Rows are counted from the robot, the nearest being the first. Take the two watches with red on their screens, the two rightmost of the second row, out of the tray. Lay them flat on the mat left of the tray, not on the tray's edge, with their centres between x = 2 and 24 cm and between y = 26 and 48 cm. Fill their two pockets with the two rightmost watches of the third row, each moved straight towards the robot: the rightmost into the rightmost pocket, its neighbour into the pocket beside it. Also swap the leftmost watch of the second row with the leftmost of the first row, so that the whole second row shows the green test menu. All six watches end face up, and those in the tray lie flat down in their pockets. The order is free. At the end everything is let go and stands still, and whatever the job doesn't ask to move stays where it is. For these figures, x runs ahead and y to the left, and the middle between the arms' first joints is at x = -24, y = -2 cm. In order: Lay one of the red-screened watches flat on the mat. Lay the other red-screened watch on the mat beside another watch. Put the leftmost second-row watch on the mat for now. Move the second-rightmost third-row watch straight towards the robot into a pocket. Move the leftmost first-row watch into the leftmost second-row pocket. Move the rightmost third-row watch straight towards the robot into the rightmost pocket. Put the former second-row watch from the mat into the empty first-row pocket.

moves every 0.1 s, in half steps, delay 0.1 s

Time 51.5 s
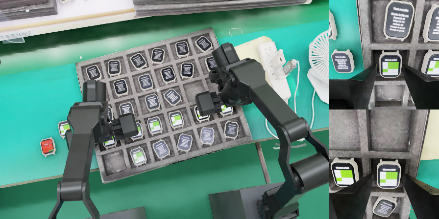C575 R540747318499600500596501527046 L455747293502600501596498528043

R528454508 L441454481
R530448509 L435448477
R526452507 L441454481499498502500
R520460505 L454464484
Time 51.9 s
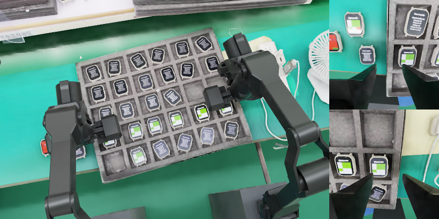C575 R545737319499600500596501527046 L444737289502600500596498528043

R512480503 L478480494
R504492500 L492492498
hold
hold
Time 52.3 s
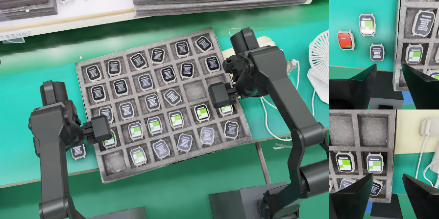C575 R547733319499600500596501527046 L440733288501600500596499528043

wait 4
L496510500
L490520497
L488526497
L489528498
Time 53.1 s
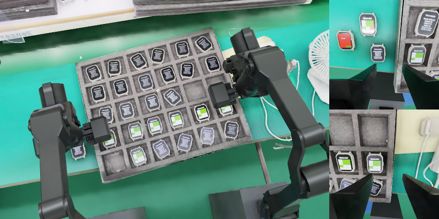C575 R547733319499600500596501527046 L439735287501600500596499529043

L492522498
L492522498
L491524499
L492522498
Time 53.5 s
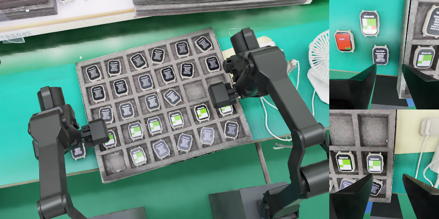C575 R547733319499600500596501527046 L437739287501600500596499529043

L492520498
L492520498
L494522499501500503500
L496514500
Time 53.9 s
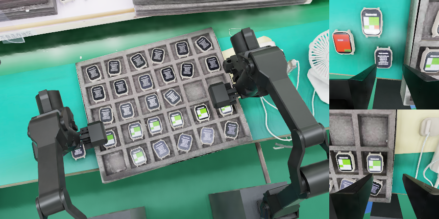C575 R547733319499600500596501527046 L435744286501600500596499529043

L496512500
L494514499
L494516499
L496514500
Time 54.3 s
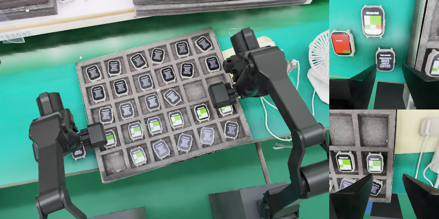C575 R547733319499600500596501527046 L434746286500600501596500529043

L497510498
L498510499
L498512499
L497512501
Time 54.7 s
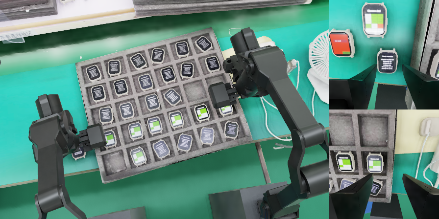C575 R547733319499600500596501527046 L434749286500600501596500529043

L498510499
L499508502
L500510500
L498510499
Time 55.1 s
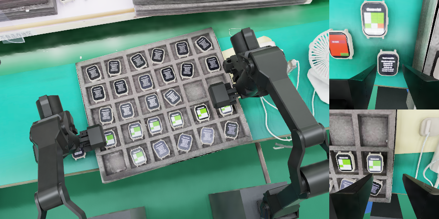C575 R547733319499600500596501527046 L433751286500600501596500529043

L498508499
L500508500
L502508501
L500510500
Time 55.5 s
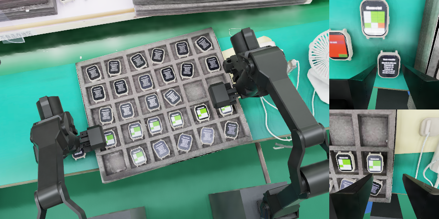C575 R547733319499600500596501527046 L433752286500600501596500529043

L500510500
L500508500
L500506500
hold
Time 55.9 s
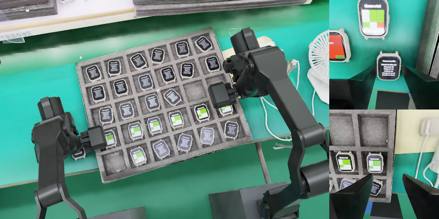C575 R547733319499600500596501527046 L433754286500600501596500529043

hold
hold
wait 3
L500500500500500500485
L500500500500500500485
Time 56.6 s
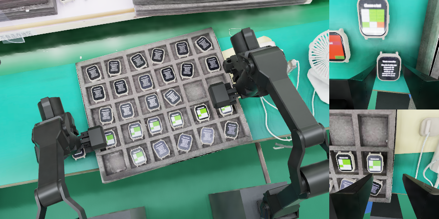C575 R547733319499600500596501527046 L433754286500600501596500529040

L500500500500500500491
L500500500500500500493
L500500500500500500493
L500500500500500500493
L500490500
L500480500
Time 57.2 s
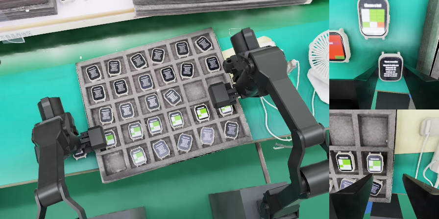C575 R547733319499600500596501527046 L433754286500600500596500529036

L500452500
L501432498
L518440494
L535458489
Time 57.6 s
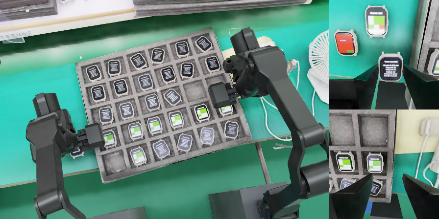C575 R547733319499600500596501527046 L434745285500600500596500529036

L526482492
L508494495
hold
hold
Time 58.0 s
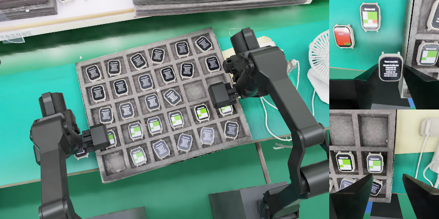C575 R547733319499600500596501527046 L437741284500600500596500529036

hold
L517500499
L555504491
L594508475499500497490
L610512461
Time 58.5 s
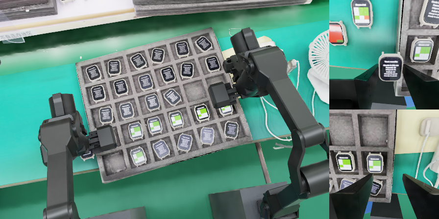C575 R547733319499600500596501527046 L444741283500600500596500528035

L597512456
L565510467501500498504
L525504485
L505500496
